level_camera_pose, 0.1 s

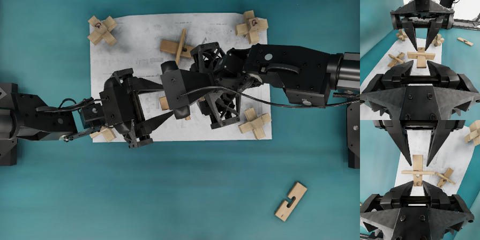R 37 613 68, -36 93 -11, -27 1 96, 27. L -27 615 54, 87 42 25, 27 0 -96, 43. Camera 698, 0 100 2, 100 0 0
R509653267464593489473501596027 L493654263587542525527500404043

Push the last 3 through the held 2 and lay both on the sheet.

R509657267464593489473501596000 L484652260588541524527500404043
